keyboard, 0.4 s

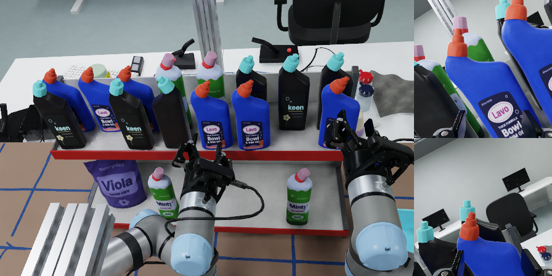R 234 656 600, 11 3 99, 89 44 -11, 62. L -93 723 629, 10 6 99, 86 50 -12, 60. Camera 1196, -10 74 66, 99 13 0

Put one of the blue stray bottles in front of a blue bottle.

R> d2 r5 w1 x1 L> d45 r42 w4 i2 e1
